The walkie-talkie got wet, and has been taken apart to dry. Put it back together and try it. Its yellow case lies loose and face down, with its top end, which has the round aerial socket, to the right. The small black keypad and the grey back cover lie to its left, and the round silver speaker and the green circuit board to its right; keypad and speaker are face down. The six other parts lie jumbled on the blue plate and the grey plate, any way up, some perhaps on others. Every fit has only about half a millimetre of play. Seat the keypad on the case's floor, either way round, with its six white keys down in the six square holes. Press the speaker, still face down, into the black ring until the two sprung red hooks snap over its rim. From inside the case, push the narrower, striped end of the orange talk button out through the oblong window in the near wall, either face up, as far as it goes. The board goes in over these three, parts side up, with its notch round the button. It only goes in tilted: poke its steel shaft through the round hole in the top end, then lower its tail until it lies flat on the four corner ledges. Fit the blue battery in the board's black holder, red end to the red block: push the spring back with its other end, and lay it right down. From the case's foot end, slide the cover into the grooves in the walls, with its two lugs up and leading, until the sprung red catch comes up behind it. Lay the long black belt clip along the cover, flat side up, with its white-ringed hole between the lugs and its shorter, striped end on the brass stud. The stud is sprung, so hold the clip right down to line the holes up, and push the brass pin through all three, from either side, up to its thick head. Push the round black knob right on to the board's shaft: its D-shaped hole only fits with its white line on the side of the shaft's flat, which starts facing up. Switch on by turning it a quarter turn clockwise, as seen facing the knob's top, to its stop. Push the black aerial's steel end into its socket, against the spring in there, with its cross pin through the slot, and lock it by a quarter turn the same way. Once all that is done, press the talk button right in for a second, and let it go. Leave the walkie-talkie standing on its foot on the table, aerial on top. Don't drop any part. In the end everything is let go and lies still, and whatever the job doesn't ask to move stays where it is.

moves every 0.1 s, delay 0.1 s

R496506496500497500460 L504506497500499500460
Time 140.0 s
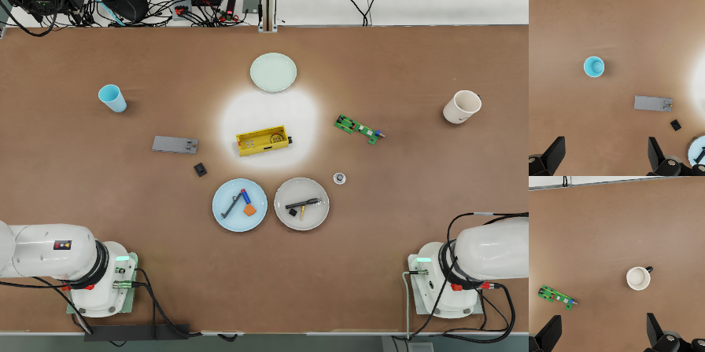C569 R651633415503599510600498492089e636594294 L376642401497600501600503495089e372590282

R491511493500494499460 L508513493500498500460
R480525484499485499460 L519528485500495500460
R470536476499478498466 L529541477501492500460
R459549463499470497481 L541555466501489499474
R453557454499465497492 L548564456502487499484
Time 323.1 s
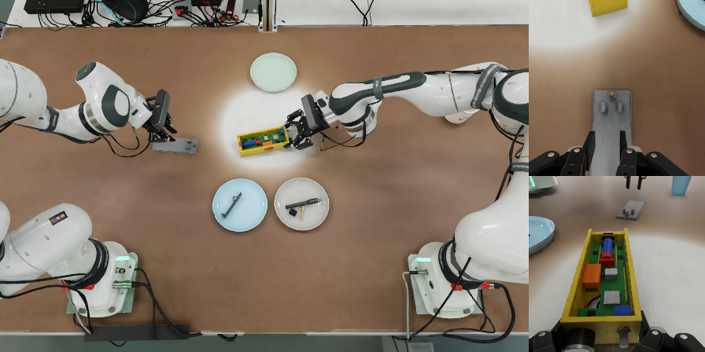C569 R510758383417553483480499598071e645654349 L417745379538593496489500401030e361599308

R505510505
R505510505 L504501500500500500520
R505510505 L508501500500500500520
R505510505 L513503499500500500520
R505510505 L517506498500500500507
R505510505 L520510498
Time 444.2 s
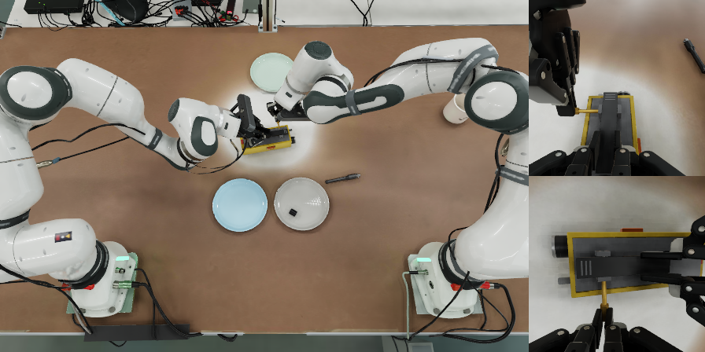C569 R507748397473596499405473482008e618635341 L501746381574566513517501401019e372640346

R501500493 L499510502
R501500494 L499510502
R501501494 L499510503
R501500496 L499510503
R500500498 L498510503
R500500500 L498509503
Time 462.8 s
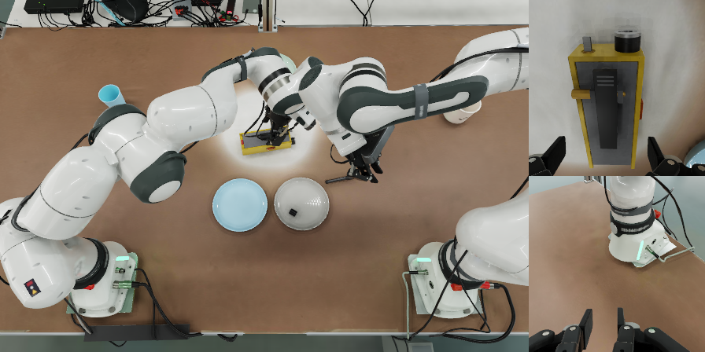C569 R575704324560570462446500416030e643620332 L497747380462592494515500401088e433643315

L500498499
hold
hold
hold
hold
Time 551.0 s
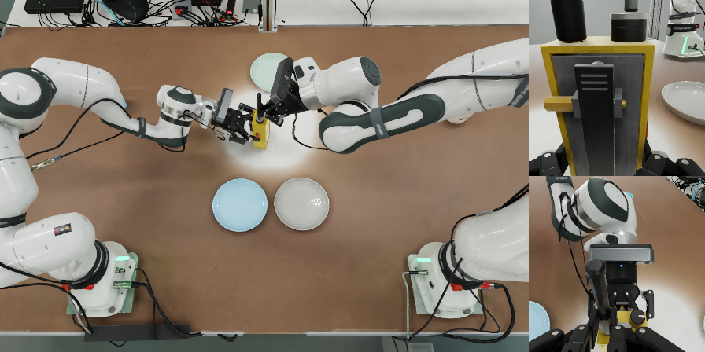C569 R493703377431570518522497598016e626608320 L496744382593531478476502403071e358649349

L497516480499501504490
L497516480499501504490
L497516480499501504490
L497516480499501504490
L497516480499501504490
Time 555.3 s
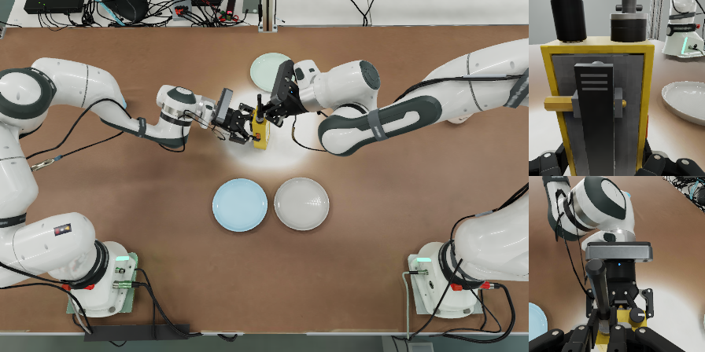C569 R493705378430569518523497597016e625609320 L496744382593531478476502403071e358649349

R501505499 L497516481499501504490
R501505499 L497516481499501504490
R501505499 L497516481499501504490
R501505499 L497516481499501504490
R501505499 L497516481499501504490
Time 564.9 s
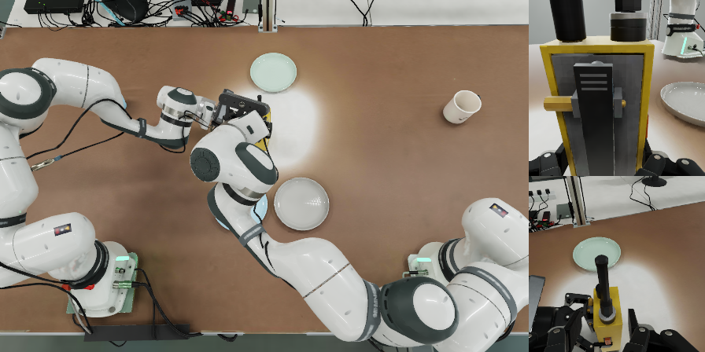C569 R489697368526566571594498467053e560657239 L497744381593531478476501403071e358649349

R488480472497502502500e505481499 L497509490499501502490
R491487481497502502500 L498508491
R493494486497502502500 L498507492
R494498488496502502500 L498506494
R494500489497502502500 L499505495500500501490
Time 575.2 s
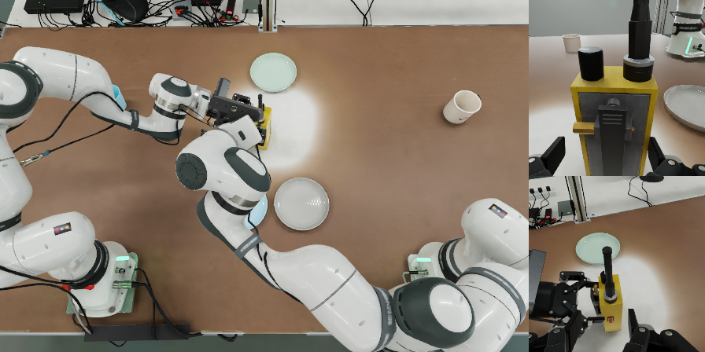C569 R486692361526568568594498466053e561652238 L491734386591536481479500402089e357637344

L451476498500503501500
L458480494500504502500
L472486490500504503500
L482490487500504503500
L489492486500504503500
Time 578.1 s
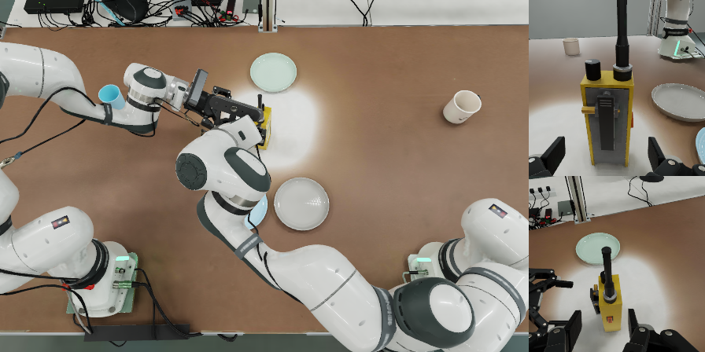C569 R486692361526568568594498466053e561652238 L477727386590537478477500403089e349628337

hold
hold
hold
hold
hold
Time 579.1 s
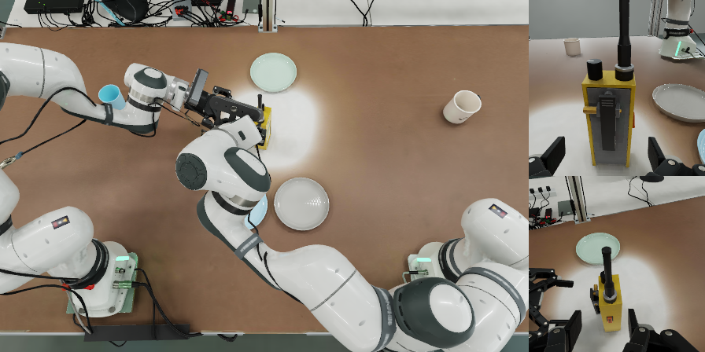C569 R486692361526568568594498466053e561652238 L477727387591537479477500403089e349629337

hold
hold
hold
hold
hold
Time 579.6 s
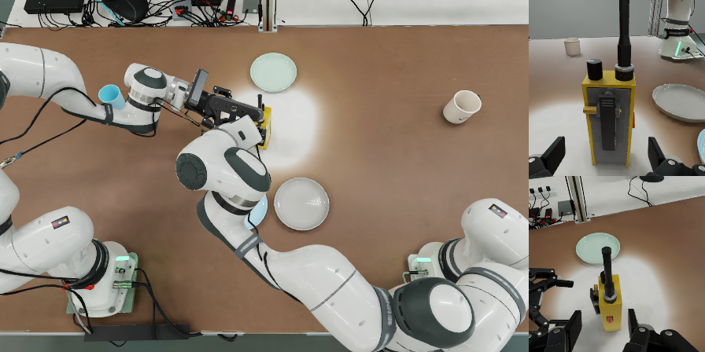C569 R486692361526568568594498466053e561652238 L477727387591537479477500403089e349629337

done
